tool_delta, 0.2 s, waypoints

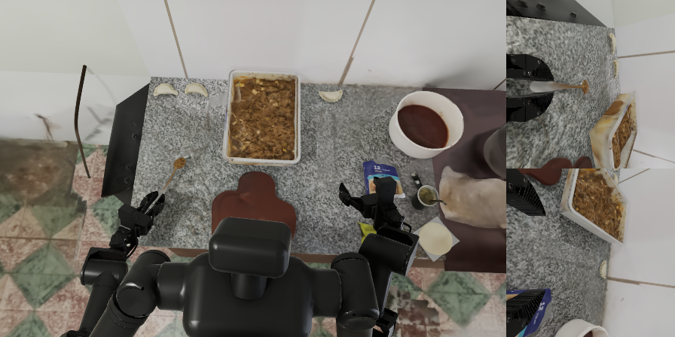R 350 1151 398, -18 59 79, 98 3 20, 105. L -331 1284 380, 35 44 83, 92 -2 -38, 17. Camera 1356, 1 93 36, 100 -1 0

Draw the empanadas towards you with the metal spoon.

L531483522499505502483
